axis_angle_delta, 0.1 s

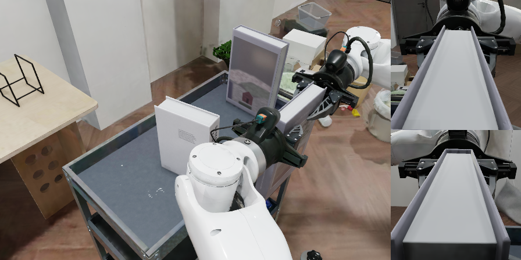R 436 18 262, -6 98 -17, 100 6 0, 31. L 433 71 259, 5 -98 -18, -100 -5 0, 31. Camera 219 536 678, 53 -52 -67, -69 -72 0

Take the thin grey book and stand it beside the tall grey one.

right position: 0.1 0.0 0.0; rotation: -0.08 0.09 -0.99 0.3; gripper: 0.0
left position: 0.0 -0.1 0.0; rotation: -0.69 0.72 -0.02 0.4; gripper: 5.0
